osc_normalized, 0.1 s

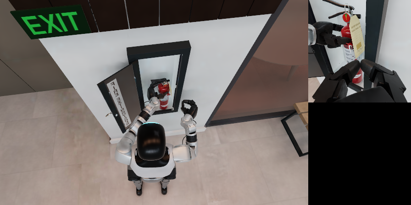R 345 -192 956, 81 56 -19, 56 -83 -1, 0, tips -10 85 128, -8 91 124, -48 46 59. L 454 -72 960, 54 -81 -20, 83 55 3, 71, tips 8 42 127, 11 127 136, 45 45 60. Camera -199 -20 1946, 48 1 -87, -2 -100 -2

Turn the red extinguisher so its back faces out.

[0.000, 0.000, 0.000, 0.000, 0.000, 0.000, 1.00, 0.000, 0.000, 0.000, 0.000, 0.000, 0.000, 0.000, 0.000, 0.000, -0.003, 0.008, 0.001, 0.000, -0.006, 0.080, -0.06, 0.000, 0.000, 0.000, 0.000, 0.000, 0.000, 0.000, 0.000, 0.000]
